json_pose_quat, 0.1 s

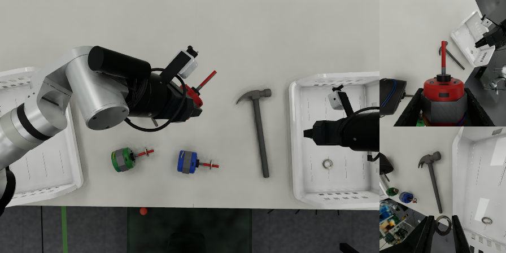R 296 -334 151, -5 44 -89, 0 -90 -45, 31. L 365 18 273, 0 -55 -83, -60 -67 44, 70. Camera 303 -3 896, 1 1 -100, 2 -100 -1
{"right": {"position": [0.296, -0.334, 0.151], "rotation": [0.229, -0.973, -0.008, 0.024], "gripper": 0.031}, "left": {"position": [0.365, 0.018, 0.273], "rotation": [0.274, 0.908, -0.303, 0.091], "gripper": 0.070}}

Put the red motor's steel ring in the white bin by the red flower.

{"right": {"position": [0.273, -0.378, 0.122], "rotation": [0.160, -0.985, 0.012, 0.060], "gripper": 0.018}, "left": {"position": [0.385, 0.032, 0.295], "rotation": [0.297, 0.911, -0.285, -0.011], "gripper": 0.055}}
